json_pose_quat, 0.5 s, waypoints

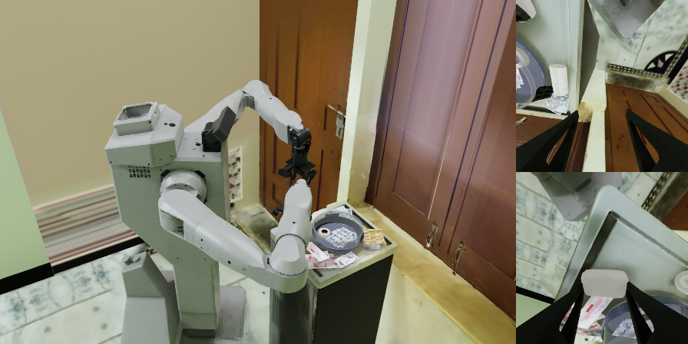R 405 -29 28, -1 0 -100, 45 89 0, 61. L 418 193 125, 5 4 -100, -69 72 -1, 73. Base. Head -6 47. Camera 306 -1476 1309, -3 82 -56, 100 4 0
{"right": {"position": [0.405, -0.029, 0.028], "rotation": [0.004, -0.233, -0.973, -0.001], "gripper": 0.061}, "left": {"position": [0.418, 0.193, 0.125], "rotation": [0.030, -0.372, 0.928, 0.007], "gripper": 0.073}, "base": [0.000, 0.000, 0.000], "head": [-0.100, 0.826]}

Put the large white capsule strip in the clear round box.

{"right": {"position": [0.405, -0.027, 0.018], "rotation": [0.005, -0.233, -0.972, -0.004], "gripper": 0.074}, "left": {"position": [0.418, 0.194, 0.126], "gripper": 0.072}, "head": [-0.100, 0.829]}
